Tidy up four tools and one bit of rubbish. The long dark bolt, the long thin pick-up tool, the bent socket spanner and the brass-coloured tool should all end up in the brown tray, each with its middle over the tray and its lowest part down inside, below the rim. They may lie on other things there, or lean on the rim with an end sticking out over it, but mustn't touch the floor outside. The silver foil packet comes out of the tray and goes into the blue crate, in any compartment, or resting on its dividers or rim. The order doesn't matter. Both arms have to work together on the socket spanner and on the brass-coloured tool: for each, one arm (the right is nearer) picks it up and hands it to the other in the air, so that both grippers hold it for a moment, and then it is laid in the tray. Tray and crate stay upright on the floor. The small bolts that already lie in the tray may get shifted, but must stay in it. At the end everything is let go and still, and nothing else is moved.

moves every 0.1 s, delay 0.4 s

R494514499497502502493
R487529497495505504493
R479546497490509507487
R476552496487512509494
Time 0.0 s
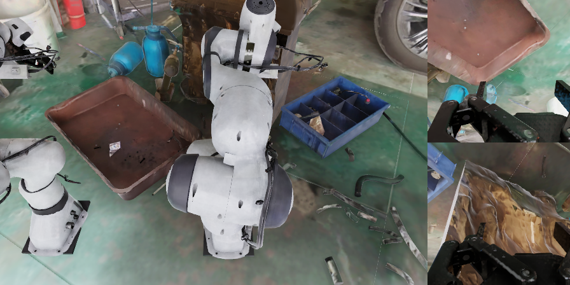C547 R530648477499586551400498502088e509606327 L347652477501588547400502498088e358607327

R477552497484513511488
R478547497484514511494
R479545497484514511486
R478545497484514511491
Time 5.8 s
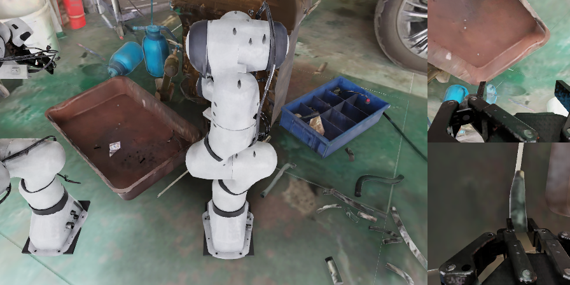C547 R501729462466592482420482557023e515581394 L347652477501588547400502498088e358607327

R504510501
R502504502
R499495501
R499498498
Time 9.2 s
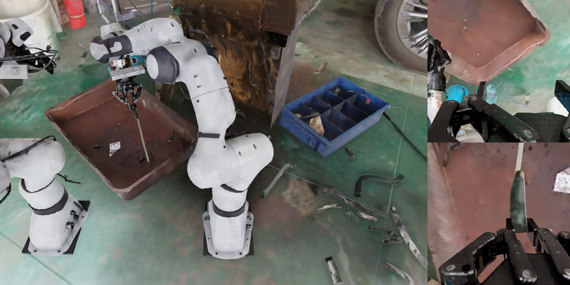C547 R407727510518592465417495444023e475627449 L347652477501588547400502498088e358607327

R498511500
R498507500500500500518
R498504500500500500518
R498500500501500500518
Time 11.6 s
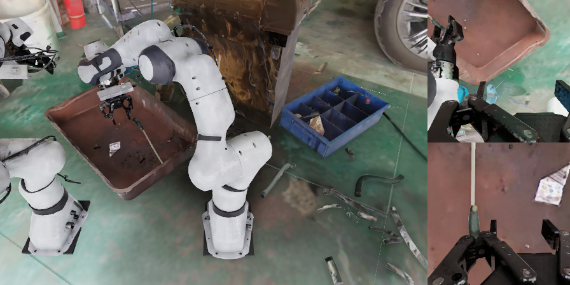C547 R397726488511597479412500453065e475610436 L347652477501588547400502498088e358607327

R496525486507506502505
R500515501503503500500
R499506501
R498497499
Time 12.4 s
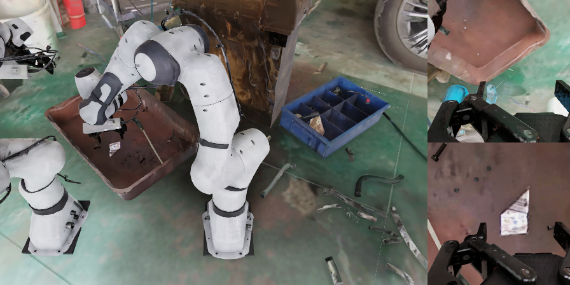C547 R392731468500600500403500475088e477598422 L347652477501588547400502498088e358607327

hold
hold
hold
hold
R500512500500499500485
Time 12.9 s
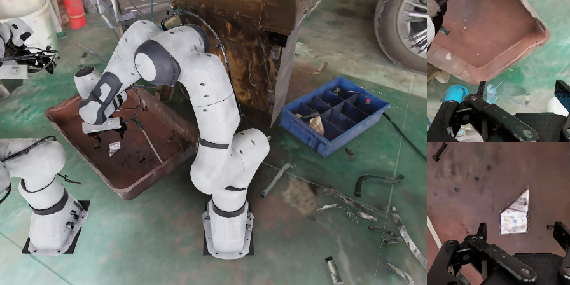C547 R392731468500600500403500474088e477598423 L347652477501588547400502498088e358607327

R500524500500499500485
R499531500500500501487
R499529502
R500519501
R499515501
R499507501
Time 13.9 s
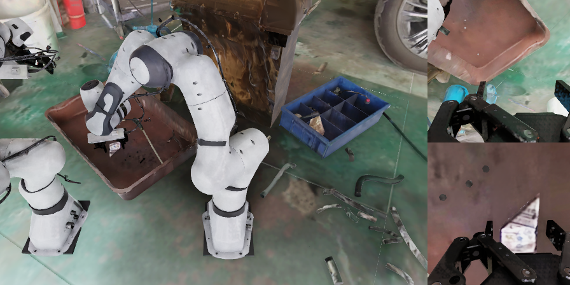C547 R392746468500600499404500474073e472604427 L347652477501588547400502498088e358607327

R503502501500500499460
R505503501500500499460
R504504500500500499460
R504504500500500500460
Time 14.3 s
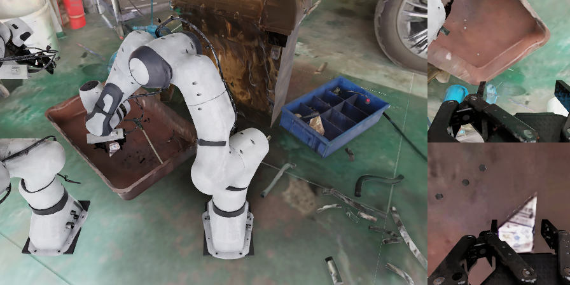C547 R390745468499600500404499474052e471605427 L347652477501588547400502498088e358607327

R504504500500500500460
R504504500
R504504500
R504504500
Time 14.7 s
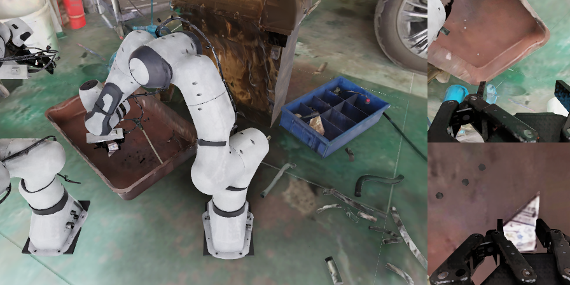C547 R391745468499600500404499474047e472604427 L347652477501588547400502498088e358607327

R504504500
R504504500
R504504500
R504501500
R504498500
R504490500
R502482500
R497483499
R496491497
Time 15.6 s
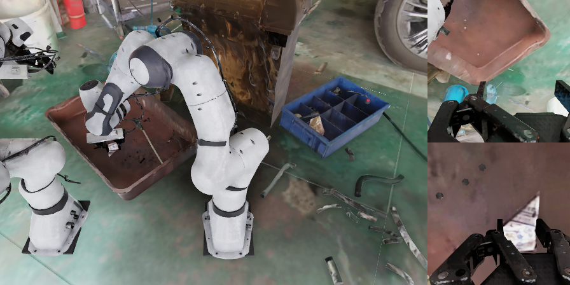C547 R391745468499600500403499474047e472604427 L347652477501588547400502498088e358607327

R496499498
R496498500
R497497499
R499498499
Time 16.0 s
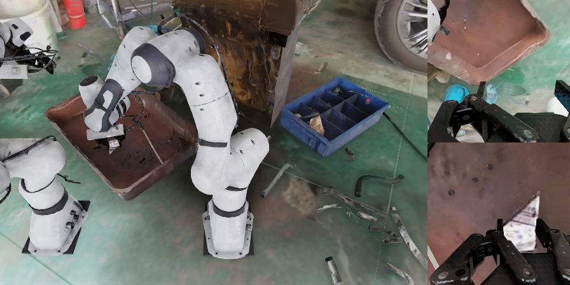C547 R393741468500600500403500474047e474602426 L347652477501588547400502498088e358607327

hold
hold
hold
hold
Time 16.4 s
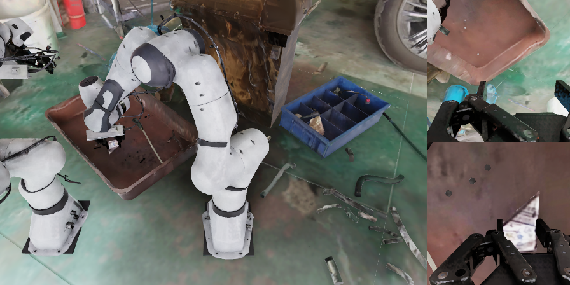C547 R392741468500600500404500474047e474601425 L347652477501588547400502498088e358607327

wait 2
R500483500
R501466500500502500490
R516450496500508500490
R530450492499513500490
R546460489499516501490
R551467488500517501490
R557476486500519502490
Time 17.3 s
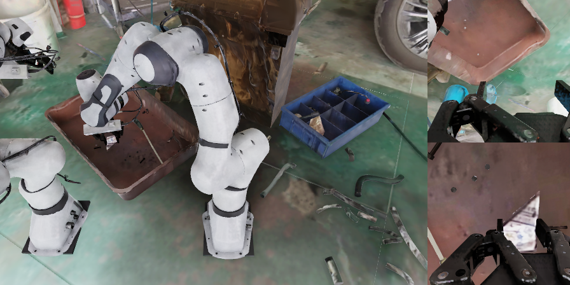C547 R393728468499600500402499479047e480596420 L347652477501588547400502498088e358607327

R558479486500520502490
R560484487500522502490
R559486488500523502490
R559488487500524502490
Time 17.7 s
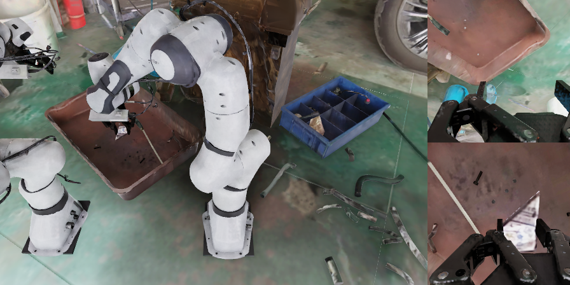C547 R417712463498600499400498509047e497584402 L347652477501588547400502498088e358607327

R560489488500524502490
R559491488500524501490
R558492488500524501490
R557493489500525501490
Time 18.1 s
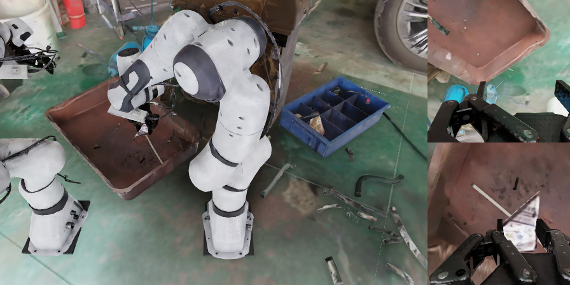C547 R439707459495600500408496538047e510580385 L347652477501588547400502498088e358607327

R557493490500525502490
R558495491500524502490
R558495491500524502490
R559496492500524501490
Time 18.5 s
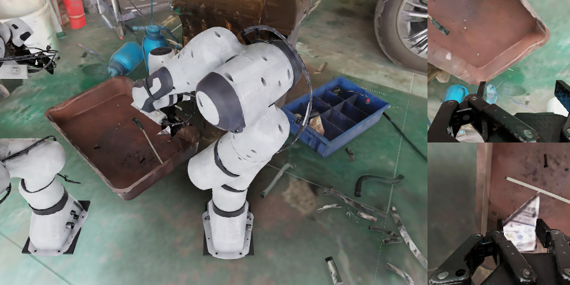C547 R463703455494600501428495569047e521584363 L347652477501588547400502498088e358607327

R560496492500524501490
R562496493500524501490
R564496495500524501490e306565497
R571499494501527501490e310566532
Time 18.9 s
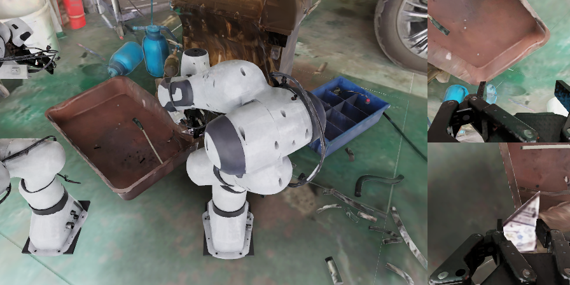C547 R490701451492600504463494593047e515595341 L347652477501588547400502498088e358607327

R583500493501530502490e352544558
R591501494500531502490e396513582
R594502495500530502490e439483595
R588500497500525502490e480462594
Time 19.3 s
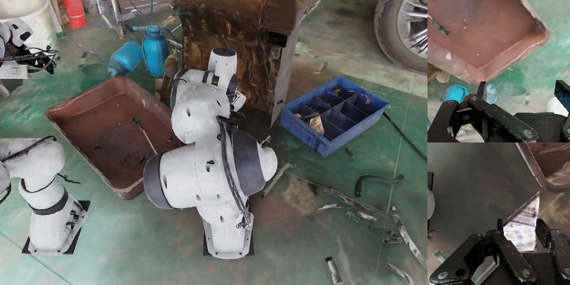C547 R509699450492600505488494599047e485606340 L347652477501588547400502498088e358607327

R577499501500519502490e515452581
R564498505499512501490
R560499507499508500490
R563500508499503500490
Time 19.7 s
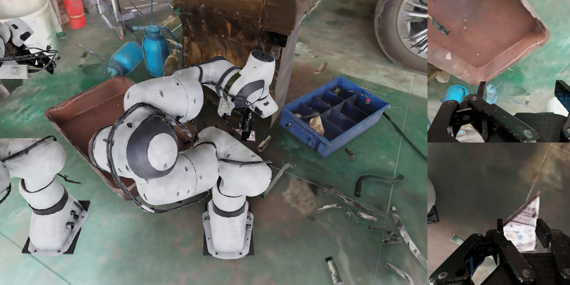C547 R539700448492599508522494597047e464606359 L347652477501588547400502498088e358607327

R565502509
R564501513
R562502515
R560503519
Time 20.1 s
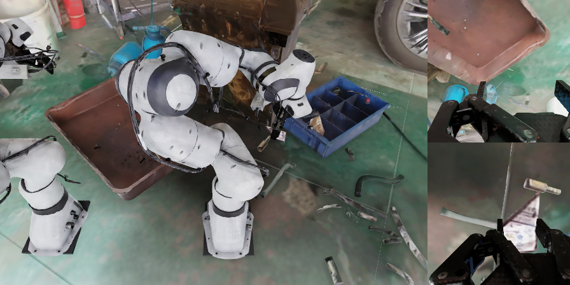C547 R569700451492599509534495594047e481588386 L347652477501588547400502498088e358607327

R560504522
R558504527
R557505531
R553507537
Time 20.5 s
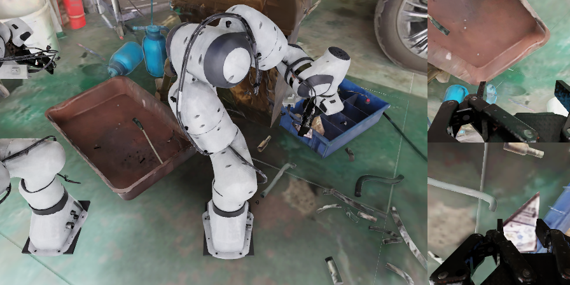C547 R591701456492599509534494594047e506581396 L347652477501588547400502498088e358607327

R550507541
R543508546
R539508550
R532511554
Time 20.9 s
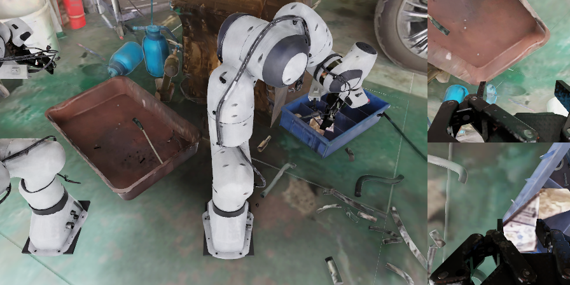C547 R614703469492599509534494594047e534584400 L347652477501588547400502498088e358607327

R528512556e538534532
R519515558e529535537
R514516559
R509522547
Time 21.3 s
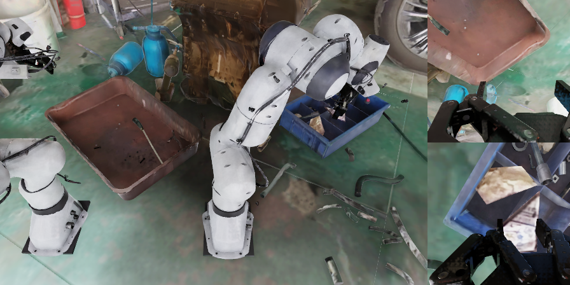C547 R629707490491599509534494594047e556594407 L347652477501588547400502498088e358607327

R507526534
R503522516
R502515505
R503507498500501499518
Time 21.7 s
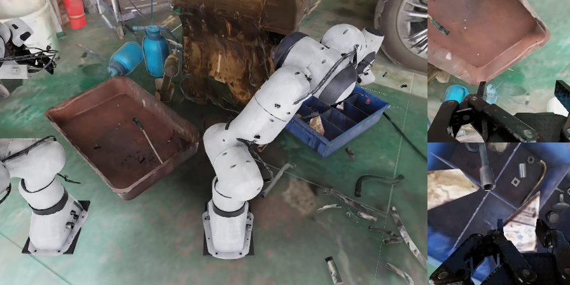C547 R634716514491599509534495594047e567608419 L347652477501588547400502498088e358607327

R502504499500501499518
R501502501500500500518
R501501500500500500512
hold
